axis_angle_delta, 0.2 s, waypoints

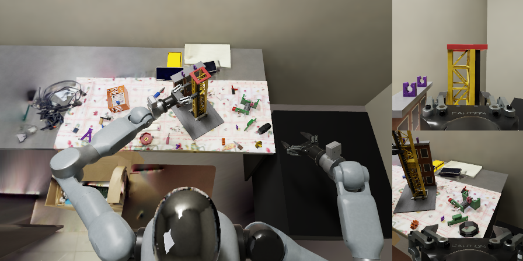R 417 -435 246, 75 34 -57, 40 -92 -2, 101. L 668 -34 271, 52 -85 1, -85 -52 0, 56. Camera -1 -19 1221, 43 -1 -90, -2 -100 0

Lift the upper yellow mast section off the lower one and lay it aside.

left position: 0.0 0.0 0.0; gripper: 1.4
